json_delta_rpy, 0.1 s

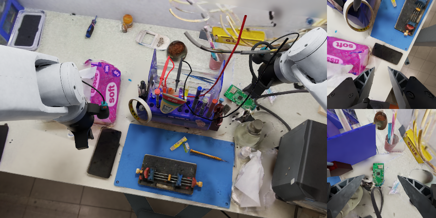R 533 -191 128, 27 25 -93, 87 -48 12, 82. L 285 240 140, 0 0 -100, -93 -38 0, 32. Camera 121 2 790, 38 7 -92, 18 -98 0

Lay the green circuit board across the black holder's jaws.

{"right": {"position": {"x": 0.3, "y": 0.7, "z": -4.4}, "rotation": {"roll": -1.0, "pitch": 0.8, "yaw": 0.0}}}
